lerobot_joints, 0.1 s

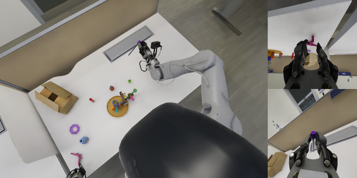R joints 9 -46 -56 -83 53 -9 -73, 612 -359 252, 98 -9 17, 1 -86 -52, 15. L joints 134 -61 -121 -119 -129 17 51, 211 451 47, 42 -4 -91, 14 99 2, 27. Camera 189 17 1007, 24 -18 -95, -61 -79 0
{"right_j1.pos": 9.4, "right_j2.pos": -46.0, "right_j3.pos": -56.0, "right_j4.pos": -83.5, "right_j5.pos": 52.7, "right_j6.pos": -8.6, "right_j7.pos": -72.7, "right_grip.pos": 12, "left_j1.pos": 134.3, "left_j2.pos": -60.7, "left_j3.pos": -120.6, "left_j4.pos": -118.8, "left_j5.pos": -128.9, "left_j6.pos": 17.3, "left_j7.pos": 50.7, "left_grip.pos": 22}

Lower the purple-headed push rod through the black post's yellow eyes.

{"right_j1.pos": 10.6, "right_j2.pos": -44.9, "right_j3.pos": -59.7, "right_j4.pos": -82.1, "right_j5.pos": 43.1, "right_j6.pos": -12.4, "right_j7.pos": -74.6, "right_grip.pos": 0, "left_j1.pos": 134.3, "left_j2.pos": -60.7, "left_j3.pos": -120.6, "left_j4.pos": -118.8, "left_j5.pos": -128.9, "left_j6.pos": 17.3, "left_j7.pos": 50.7, "left_grip.pos": 22}
